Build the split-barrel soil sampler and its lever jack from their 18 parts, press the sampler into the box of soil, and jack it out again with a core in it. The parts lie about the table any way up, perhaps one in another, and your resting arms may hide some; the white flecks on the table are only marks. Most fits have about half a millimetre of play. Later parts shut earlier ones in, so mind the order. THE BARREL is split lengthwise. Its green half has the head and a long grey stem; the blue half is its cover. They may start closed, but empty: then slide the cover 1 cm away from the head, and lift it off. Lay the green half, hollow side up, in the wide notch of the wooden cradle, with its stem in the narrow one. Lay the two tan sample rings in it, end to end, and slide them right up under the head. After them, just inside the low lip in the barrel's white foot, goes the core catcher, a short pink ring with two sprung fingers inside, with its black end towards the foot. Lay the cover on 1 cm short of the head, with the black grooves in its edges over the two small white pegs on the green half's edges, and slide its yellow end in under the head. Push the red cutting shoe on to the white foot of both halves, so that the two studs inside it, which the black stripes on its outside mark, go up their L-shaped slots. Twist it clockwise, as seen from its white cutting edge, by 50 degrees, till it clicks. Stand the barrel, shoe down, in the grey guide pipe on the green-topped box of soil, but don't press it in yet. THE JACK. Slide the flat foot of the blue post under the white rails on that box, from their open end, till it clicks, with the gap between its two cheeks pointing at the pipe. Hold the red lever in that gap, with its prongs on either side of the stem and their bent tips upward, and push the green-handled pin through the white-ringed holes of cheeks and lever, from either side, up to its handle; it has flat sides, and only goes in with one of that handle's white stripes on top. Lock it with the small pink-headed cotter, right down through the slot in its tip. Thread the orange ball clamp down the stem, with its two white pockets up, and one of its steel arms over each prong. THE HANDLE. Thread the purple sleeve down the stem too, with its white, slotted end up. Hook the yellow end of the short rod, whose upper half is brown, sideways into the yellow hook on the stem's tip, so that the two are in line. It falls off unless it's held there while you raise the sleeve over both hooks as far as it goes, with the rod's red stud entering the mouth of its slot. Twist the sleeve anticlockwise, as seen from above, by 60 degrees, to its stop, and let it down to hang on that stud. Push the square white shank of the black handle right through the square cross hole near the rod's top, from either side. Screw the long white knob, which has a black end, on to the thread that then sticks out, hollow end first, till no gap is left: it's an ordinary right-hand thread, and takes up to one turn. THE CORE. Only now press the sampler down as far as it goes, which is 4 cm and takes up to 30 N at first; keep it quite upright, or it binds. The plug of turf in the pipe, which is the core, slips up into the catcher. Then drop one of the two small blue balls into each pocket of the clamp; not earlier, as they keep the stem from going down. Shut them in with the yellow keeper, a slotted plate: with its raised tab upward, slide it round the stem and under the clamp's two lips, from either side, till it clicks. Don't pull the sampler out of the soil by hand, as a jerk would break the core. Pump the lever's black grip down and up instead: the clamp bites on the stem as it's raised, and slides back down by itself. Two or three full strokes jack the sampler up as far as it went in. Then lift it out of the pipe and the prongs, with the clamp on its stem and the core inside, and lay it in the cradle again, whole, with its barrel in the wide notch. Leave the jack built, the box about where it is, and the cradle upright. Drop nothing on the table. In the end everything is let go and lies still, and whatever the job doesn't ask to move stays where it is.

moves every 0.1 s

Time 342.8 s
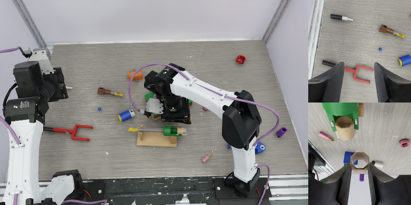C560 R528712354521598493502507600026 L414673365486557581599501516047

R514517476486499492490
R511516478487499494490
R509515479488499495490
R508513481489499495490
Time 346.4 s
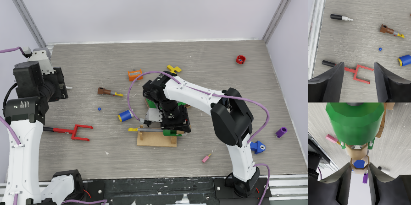C560 R528721349526595482501519598026 L414673365486557581599501516047

R488501499
R487502498
R487502496
R488503496
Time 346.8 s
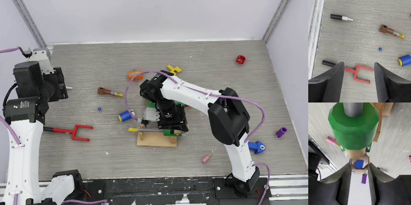C560 R526721350526595482500519598026 L414673365486557581599501516047

R490503495498502498490
R491504494497502498490
R492504495498503498490
R493504494498502498490
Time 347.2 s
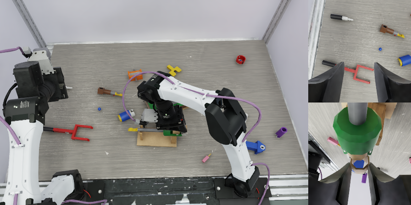C560 R524721349528594481500520598026 L414673365486557581599501516047

R493503496498503499490
R494503497
R494502497
R495502497
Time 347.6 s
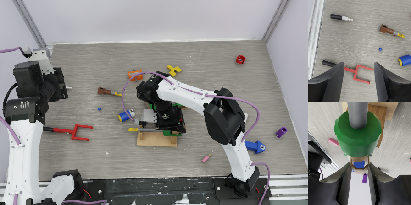C560 R524722349528594480501521598026 L414673365486557581599501516047

R496502497
R497501497
R499500498
hold
